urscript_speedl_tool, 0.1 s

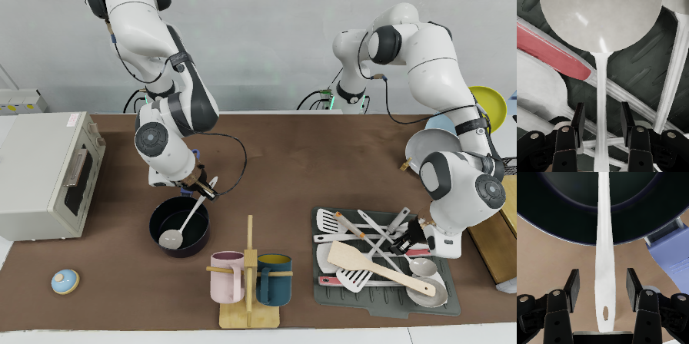R -134 782 474, 18 96 21, -75 0 66, 49. L 423 841 338, -16 99 6, -76 -8 -65, 38. Camera 883, 2 82 58, 100 -2 0

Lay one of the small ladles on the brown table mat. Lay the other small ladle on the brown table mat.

speedl(in_tool([-0.001, -0.002, -0.007, 0.00, 0.00, 0.00]), a=5) # right
rq_move(112) # right
speedl(in_tool([0.000, 0.000, 0.000, 0.00, 0.00, 0.00]), a=5) # left
rq_move(142) # left
